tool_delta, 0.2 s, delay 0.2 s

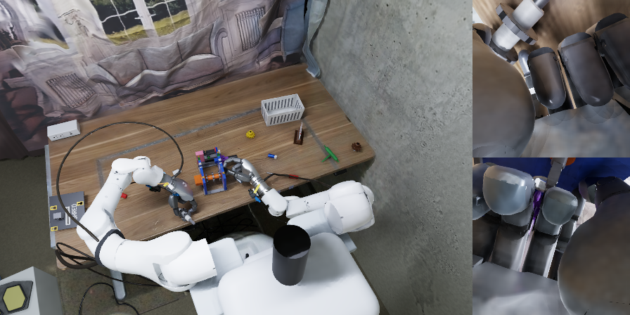R -53 1133 703, -100 -9 -4, 6 -24 -97, 0, tips -40 -162 224, -40 -167 224, -8 -128 156, 13 -124 144, 20 -139 139. L -214 1197 520, -21 90 -38, 71 40 57, 36, tips -55 149 226, -53 192 226, -16 144 139, 0 148 130, 17 150 127. Camera 1238, 0 83 55, 100 0 0

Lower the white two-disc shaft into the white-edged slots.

R500500500t500500500i500500500m500500500 L502502509504501501502i500500500r500500500l500500500
